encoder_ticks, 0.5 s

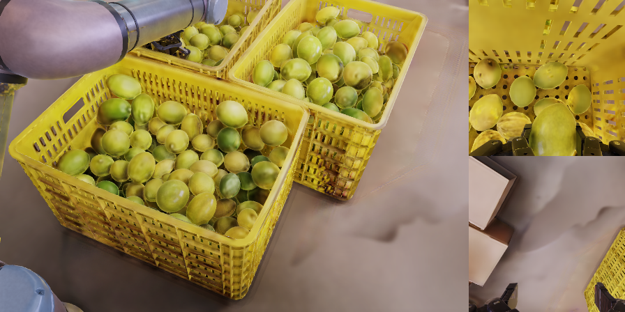R joints 45 -126 111 -95 -70 -42, 378 -451 421, 47 1 -88, -1 100 0, 87. L joints 80 -51 69 -99 -82 -2, 717 435 108, -13 16 -98, 15 98 14, 50. Camera -121 9 828, 63 16 -76, 26 -97 1
2557,617,3313,965,1249,1569,87,2962,1472,2830,925,1111,2030,50

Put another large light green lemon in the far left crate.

2557,617,3313,965,1249,1569,88,2964,1479,2847,901,1108,2030,73
